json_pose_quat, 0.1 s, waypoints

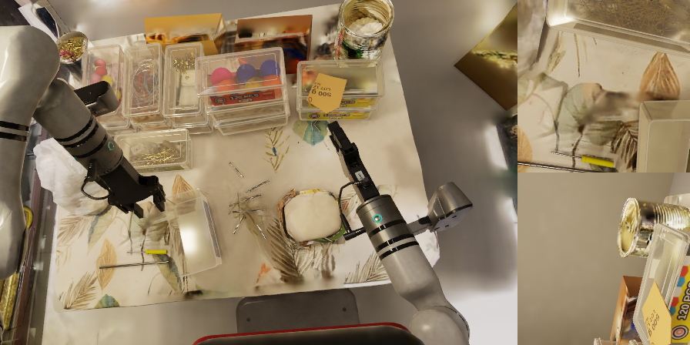R 370 -113 158, 95 24 -21, -17 -16 -97, 32. L 291 235 132, -36 -9 -93, 18 -98 2, 36. Camera 156 -19 715, 28 8 -96, -9 -99 -11
{"right": {"position": [0.370, -0.113, 0.158], "rotation": [0.473, -0.640, 0.442, -0.415], "gripper": 0.032}, "left": {"position": [0.291, 0.235, 0.132], "rotation": [0.028, 0.978, 0.086, -0.187], "gripper": 0.036}}

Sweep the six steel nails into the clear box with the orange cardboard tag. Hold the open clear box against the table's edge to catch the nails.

{"right": {"position": [0.369, -0.107, 0.156], "rotation": [0.483, -0.625, 0.457, -0.408], "gripper": 0.026}, "left": {"position": [0.287, 0.232, 0.128], "rotation": [0.028, 0.973, 0.091, -0.209], "gripper": 0.030}}
